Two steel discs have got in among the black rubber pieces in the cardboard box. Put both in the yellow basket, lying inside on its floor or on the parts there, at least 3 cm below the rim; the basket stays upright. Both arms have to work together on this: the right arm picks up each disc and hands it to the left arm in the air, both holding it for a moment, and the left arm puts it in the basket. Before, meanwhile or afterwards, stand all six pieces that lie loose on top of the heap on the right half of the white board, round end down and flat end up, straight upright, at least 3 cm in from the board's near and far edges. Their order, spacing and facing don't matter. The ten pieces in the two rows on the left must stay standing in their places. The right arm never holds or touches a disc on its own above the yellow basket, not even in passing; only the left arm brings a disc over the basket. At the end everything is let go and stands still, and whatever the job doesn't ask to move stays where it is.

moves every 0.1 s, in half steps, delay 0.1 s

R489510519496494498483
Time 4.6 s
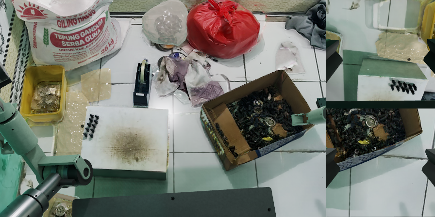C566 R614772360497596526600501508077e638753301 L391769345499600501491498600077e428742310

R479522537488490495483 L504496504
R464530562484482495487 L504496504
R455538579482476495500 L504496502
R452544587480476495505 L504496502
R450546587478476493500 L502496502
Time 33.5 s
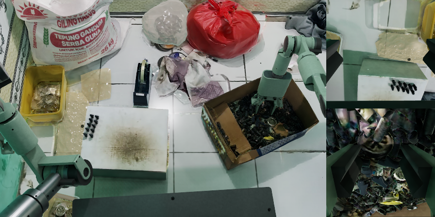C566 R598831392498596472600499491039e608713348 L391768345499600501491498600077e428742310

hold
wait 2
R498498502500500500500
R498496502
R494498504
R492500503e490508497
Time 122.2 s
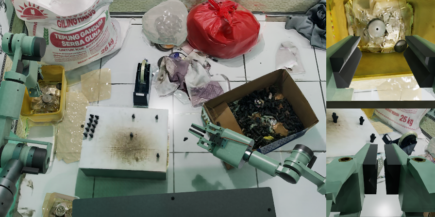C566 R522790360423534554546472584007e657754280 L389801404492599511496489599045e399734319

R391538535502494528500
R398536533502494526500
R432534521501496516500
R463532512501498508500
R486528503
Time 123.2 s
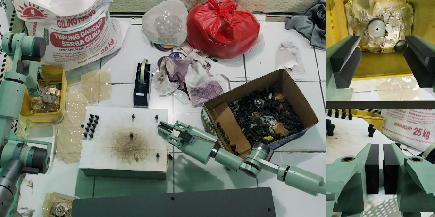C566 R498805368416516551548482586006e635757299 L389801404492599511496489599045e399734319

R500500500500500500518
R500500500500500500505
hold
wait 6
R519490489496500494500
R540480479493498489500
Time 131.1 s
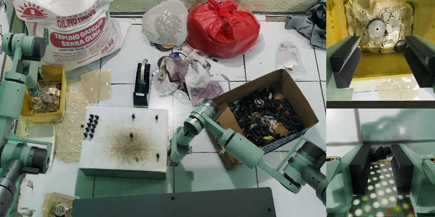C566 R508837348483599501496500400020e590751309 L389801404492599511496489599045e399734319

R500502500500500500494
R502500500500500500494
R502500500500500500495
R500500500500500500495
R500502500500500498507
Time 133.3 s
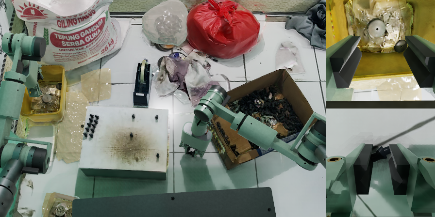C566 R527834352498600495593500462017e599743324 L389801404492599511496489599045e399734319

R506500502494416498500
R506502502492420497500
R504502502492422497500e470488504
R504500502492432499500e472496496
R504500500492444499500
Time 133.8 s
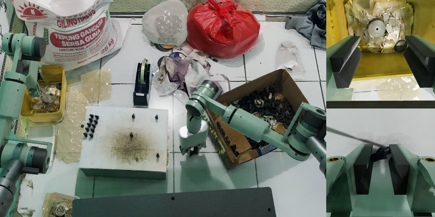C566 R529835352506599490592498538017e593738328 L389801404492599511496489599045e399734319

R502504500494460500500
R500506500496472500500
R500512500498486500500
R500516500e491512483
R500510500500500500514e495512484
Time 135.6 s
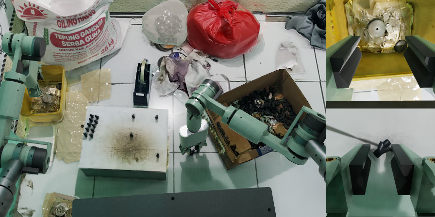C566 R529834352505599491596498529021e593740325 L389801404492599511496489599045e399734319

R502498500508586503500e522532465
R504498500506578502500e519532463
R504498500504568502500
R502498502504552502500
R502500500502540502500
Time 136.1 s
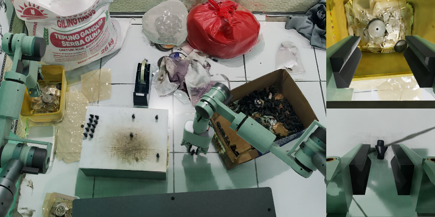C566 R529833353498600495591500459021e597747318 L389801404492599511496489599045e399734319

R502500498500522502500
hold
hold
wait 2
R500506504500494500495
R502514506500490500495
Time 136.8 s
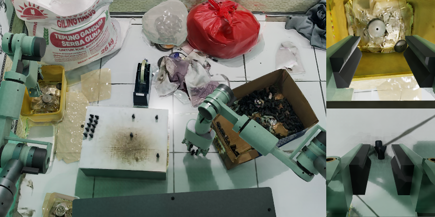C566 R530833353497600496585501448021e599748316 L389801404492599511496489599045e399734319

R502516504500492500500
R500514504
R500512502
R500510500
R500506500
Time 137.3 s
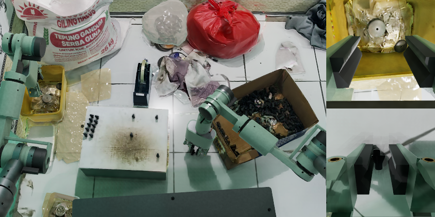C566 R531836354497600496587500452016e599748317 L389801404492599511496489599045e399734319

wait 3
R496498498
R494498498
R494500498500498500495
R498500498500498500495
R500500500500500500495
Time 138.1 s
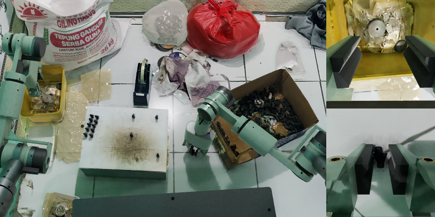C566 R530837354497600495588500452013e598748316 L389801404492599511496489599045e399734319

R500500500500500500495
R500500500500500500495
R500500500500500500495
R500500500500500500495
R500500500500500500495
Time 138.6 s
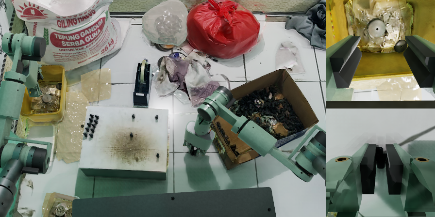C566 R530837354497600495588500452009e598748316 L389801404492599511496489599045e399734319

R500490500500500500507
R500480502
R500476502
R500474502
R500486502
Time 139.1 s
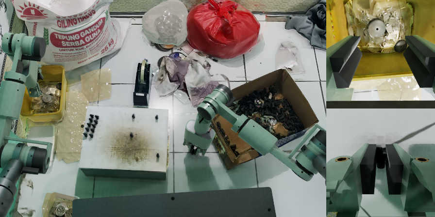C566 R530834354497600495588500453010e598748317 L389801404492599511496489599045e399734319

hold
hold
hold
R500476500502492500500
R500452500504482502500
R498426502509466509500
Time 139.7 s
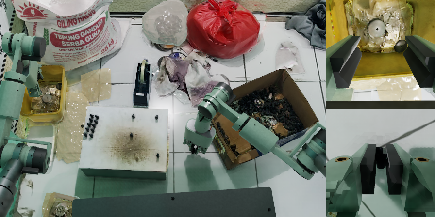C566 R530829354497600496590501456010e600747318 L389801404492599511496489599045e399734319

R496410502513456513500
R494418504521452519500
R490430505526452524500
R492446505528456526500
R488454505530458526500
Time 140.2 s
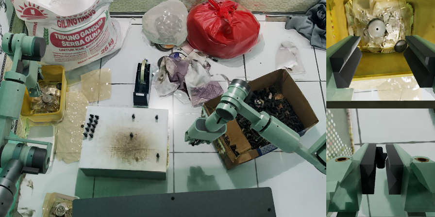C566 R527808355480597510598521499010e614747320 L389801404492599511496489599045e399734319

R490462505532460524500
R488466505534462524500
R488470505536466525500
R488472503539468523500
R484474505543468521500
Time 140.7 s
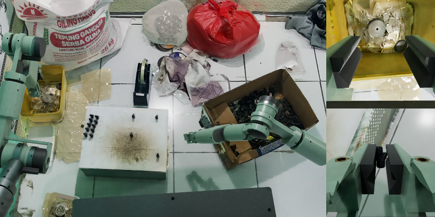C566 R522798356451583527583535542010e636748314 L389801404492599511496489599045e399734319

R481476507543470521500
R479480509543474521500
R477484510545478521500
R471492514547480519500e531512452
R467498516547482519500
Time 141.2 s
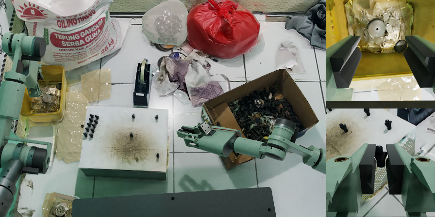C566 R515791358428556541562524575010e650748305 L389801404492599511496489599045e399734319

R454512523545488523500
R444524530542490527500
R438534530538492527500
R438538532534494524500
R455536517523496516507
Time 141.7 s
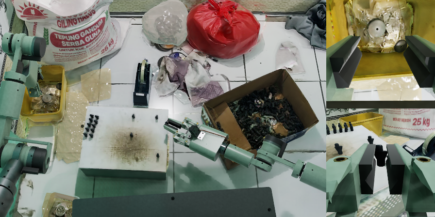C566 R503797366415521549551505586011e645754298 L389801404492599511496489599045e399734319

R476534506512498507500
R490526501
R496520502
R498510500
hold
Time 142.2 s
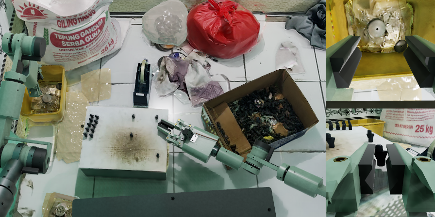C566 R498804368414512550550500587011e634758296 L389801404492599511496489599045e399734319

hold
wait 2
R500504500
R500508500
R500504500500500500516
R500500500500500500516
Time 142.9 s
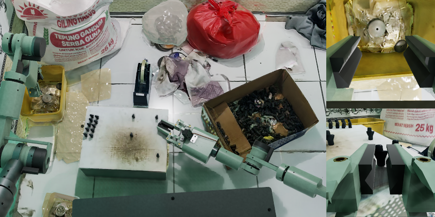C566 R498805368414512550550500587012e634758296 L389801404492599511496489599045e399734319

R500500500500500500514
R500500500500500500505
hold
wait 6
R519490489496500496500
R538480479495500490500
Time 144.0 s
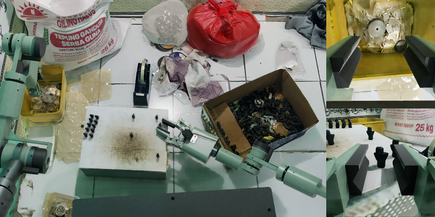C566 R498804368414513549550500587025e636758296 L389801404492599511496489599045e399734319

R564464466491502483500
R581450455488502477500
R592442450486500475500
R596436450486500473500
R601442463492496463500
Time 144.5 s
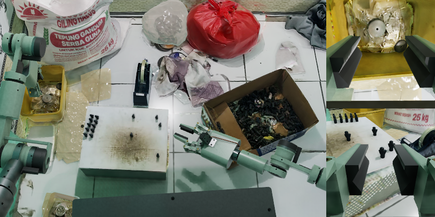C566 R516792357418533547550500587025e658749295 L389801404492599511496489599045e399734319

R604450475501490456500
R594464498511484453500e556424558
R583476514517480451500e536432559
R573486521517478455500
R566490527519476457500
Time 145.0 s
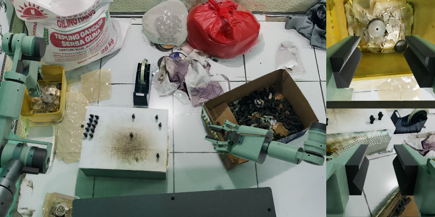C566 R540783353432561541534476591025e674731307 L389801404492599511496489599045e399734319

R562494530519474457500
R558496530519470457500
R556500534517468459500
R552502536515468461500e494470530
R552502538515466461495e491484521
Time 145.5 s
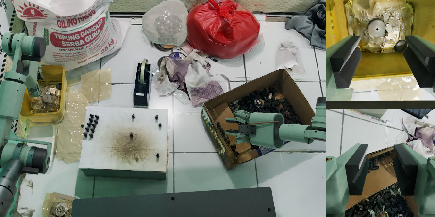C566 R556783360449578536493454589025e676714322 L389801404492599511496489599045e399734319

R550504533513466463495
R548504535511466463495
R550506537509464462494e482490523
R548504537506462464494e481502517
R548508533504462464494
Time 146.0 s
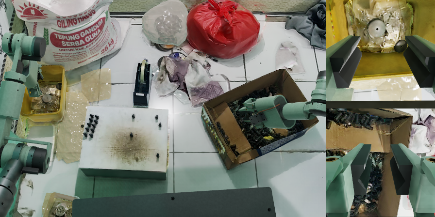C566 R570784370468589532448455573017e672709329 L389801404492599511496489599045e399734319

R548508533504462464500
R548506537502460466500e477500520
R550516535500460466500e473512512
R550526531498460468500
R552552532496460470500
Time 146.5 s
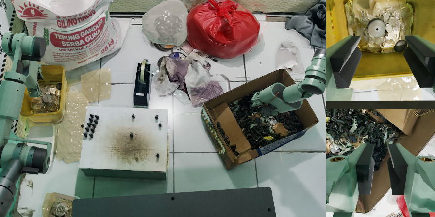C566 R583788379488596525413477544014e667710334 L389801404492599511496489599045e399734319

R552572534496464472500e472532502
R537600519497480482500e475562480
R522622503496494494500
R514616499
R510602503e480564465
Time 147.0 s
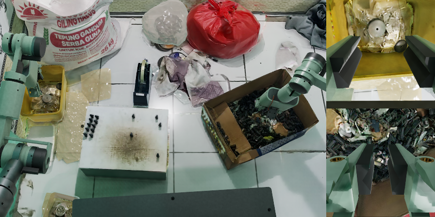C566 R593811385499598521403493525014e661718332 L389801404492599511496489599045e399734319

R504576506e478560466
R502558502
R500534504
R498522504
R500512502e493516489
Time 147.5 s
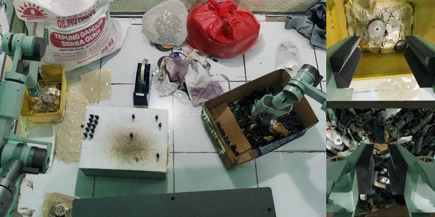C566 R594826387499598521403493525014e657727327 L389801404492599511496489599045e399734319

Re497512490
hold
hold
hold
R500508498
R502514500
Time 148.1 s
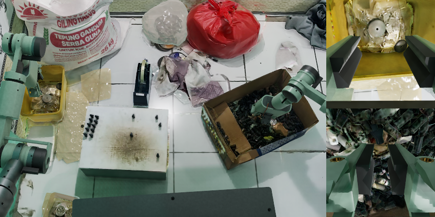C566 R593827387498598521403493525014e656729326 L389801404492599511496489599045e399734319

R502514500
R500512502
R500506502
Re496508494
Re499508492
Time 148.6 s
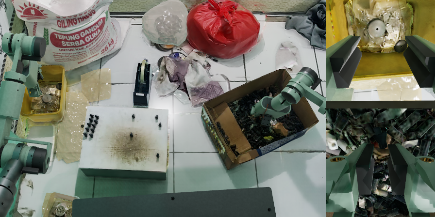C566 R594830388499598521403493525014e656730325 L389801404492599511496489599045e399734319

hold
hold
hold
R500504500
R500508502
R500510502
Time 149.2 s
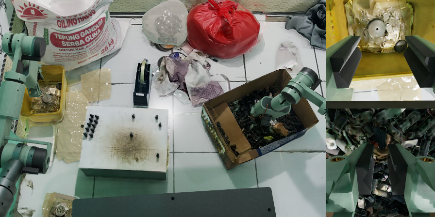C566 R594830388499598521403493525014e655731325 L389801404492599511496489599045e399734319

R500510502
R500506502
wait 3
R500502502
R498504504
R498506502
R500506502
R498506502
R498504504
R500504504
R498506502
R498506502
R498506502
R500504504
R500504504
R498504502
R498506502
R500506502
R502500500502502500500
R504494498504502498500
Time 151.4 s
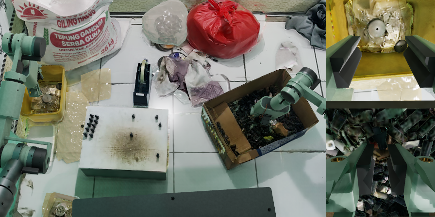C566 R594831388499598521403494524013e654732325 L389801404492599511496489599045e399734319

R504496500504508498500
R506500500502514498500
R504500502500516494500
R504500500501518492500
R500502500499510492500
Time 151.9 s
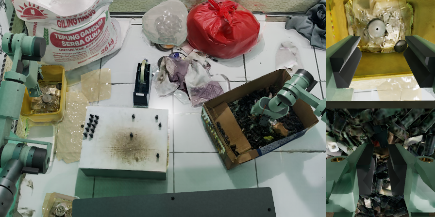C566 R595831388504597523406496535013e653733325 L389801404492599511496489599045e399734319

R500504502497504492500
R498504502498502494500
R500504500498502496500
R502504500
R500504502
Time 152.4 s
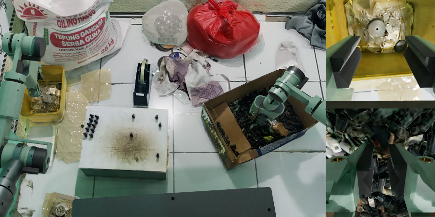C566 R595831388510597521408502538013e648733327 L389801404492599511496489599045e399734319

R500504502
R502504502
R502504502
R500504500
R500504502
R502504502
R502504502
R500504502
R500504500
R502504500
R502504502
R500498502504500500500
R500490500504498500500
R502494500512494505500
R500498500519492509500
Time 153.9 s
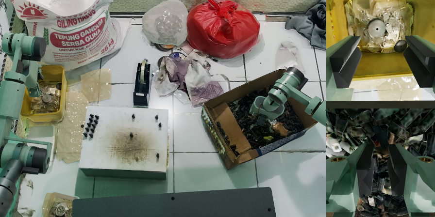C566 R595831388510597522407501538013e648733327 L389801404492599511496489599045e399734319

R502500496521490511500
R500500496521488511500
R502500498521490509500
R502500498520492507500
R502502498510494503500
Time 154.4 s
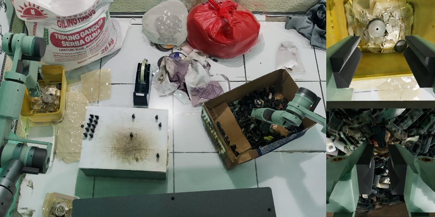C566 R594830388498591542405485527013e661734317 L389801404492599511496489599045e399734319

hold
Re501506492
Re501506492
hold
hold
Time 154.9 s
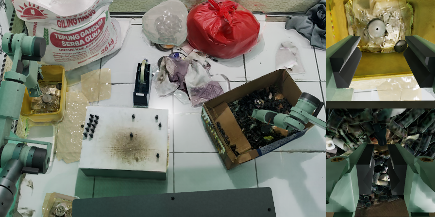C566 R594830388496589545405483525013e663735314 L389801404492599511496489599045e399734319

hold
R498500498
R496502498
R498506500
R500508500
R500506500
hold
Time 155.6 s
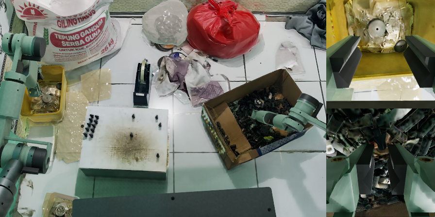C566 R594831388496589544405484525013e663736314 L389801404492599511496489599045e399734319

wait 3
R502500502
R500502502
R500506502
R500504502
R500500500
R500500500
R504502502
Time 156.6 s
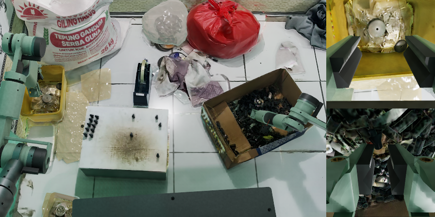C566 R593830388495589545404483524013e663735314 L389801404492599511496489599045e399734319

R500494500
hold
hold
hold
R500500502500492502500
R500500504500486502500
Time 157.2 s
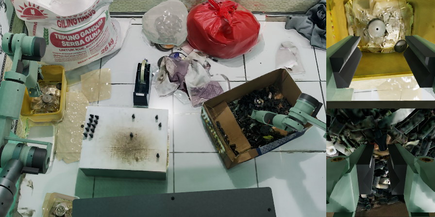C566 R594831388496590544404484523013e663735314 L389801404492599511496489599045e399734319

R502498504500482502500
R500498504500480502500
R502498506502482504500
R500500504502484504500
R502500502500492500500e507502490
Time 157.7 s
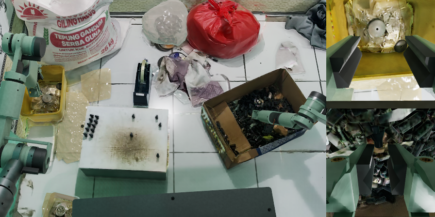C566 R593830388486589543402481507013e668731314 L389801404492599511496489599045e399734319

Re499506492
hold
hold
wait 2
R502502498500504500500
R502502496500510500500
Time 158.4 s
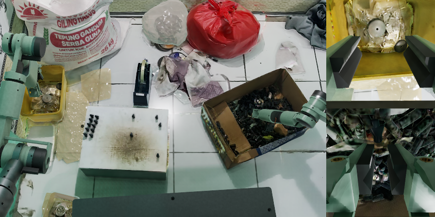C566 R593830389485589543402481505013e668732313 L389801404492599511496489599045e399734319

R502504494500510500500
R500504496500508500500
R500506496
R500506498
R500506500
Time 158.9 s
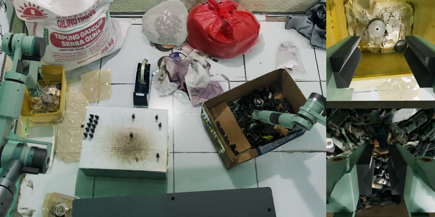C566 R594831388488589544402481512013e667733312 L389801404492599511496489599045e399734319

R500506500
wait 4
R500500500500500500495
R500502500500500500495
R500502500500500500495
R500500500500500500495
